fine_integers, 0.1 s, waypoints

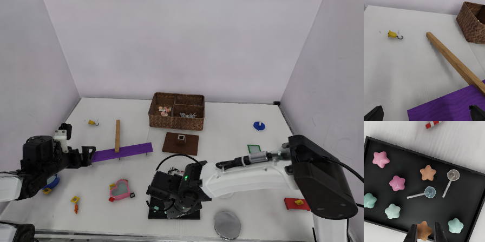R 151 -11 43, 32 11 -94, 31 -95 0, 16. L 322 355 105, 87 -15 -47, -10 -98 15, 93. Camera -163 -11 691, 75 0 -67, 2 -100 2
15054,-1085,4311,-30047,-4774,-5177,1605,32201,35456,10452,25543,-139,15079,9300

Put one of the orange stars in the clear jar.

17407,-5126,9940,-30115,-4701,-5235,1154,32211,35451,10472,25537,-140,15086,9300
